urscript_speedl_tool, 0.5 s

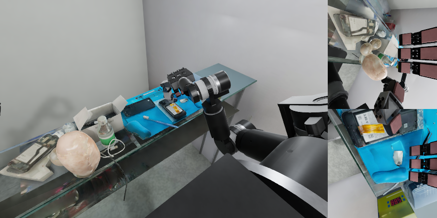R 75 516 675, -60 74 29, 65 25 71, 71, tips -27 91 161, -12 160 185, -15 186 163, -18 207 137. L -456 281 279, 98 -19 -3, -8 -26 -96, 40, tips -20 -99 155, -32 -139 155, -37 -159 131, -36 -177 103. Base. Head -36 41. Camera 563, 0 66 75, 100 0 0

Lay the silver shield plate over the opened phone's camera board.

speedl(in_tool([-0.010, 0.031, -0.017, 0.29, -0.11, -0.39]), a=5) # right
rq_move(102) # right
set_thumb([0.000, 0.000, 0.000]) # right
set_index([0.000, 0.000, 0.000]) # right
set_middle([0.000, 0.000, 0.000]) # right
set_ring([0.000, 0.000, 0.000]) # right
speedl(in_tool([0.000, 0.000, 0.000, 0.00, 0.00, 0.00]), a=5) # left
rq_move(173) # left
set_thumb([0.000, 0.000, 0.000]) # left
set_index([0.000, 0.000, 0.000]) # left
set_middle([0.000, 0.000, 0.000]) # left
set_ring([0.000, 0.000, 0.000]) # left
set_base([0.000, 0.000, 0.002])
set_head([0.00, 0.00])
